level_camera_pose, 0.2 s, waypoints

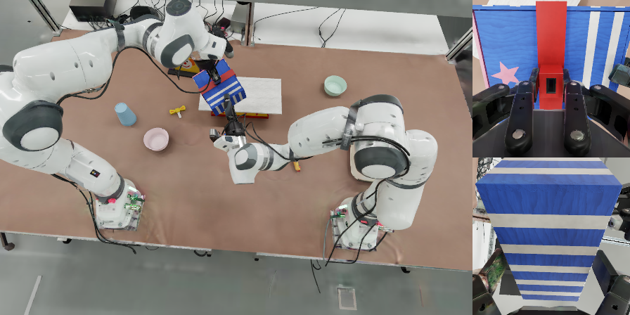R -14 878 641, -17 -12 98, -21 -97 -16, 85. L -66 822 692, 22 97 13, 48 1 -88, 24. Camera 1190, 2 92 40, 100 -2 0
R497720410483488598479403484085 L483706423522597513548501412024

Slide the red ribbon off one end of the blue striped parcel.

R496720411483489598479403485085 L484706423522597513548500412000
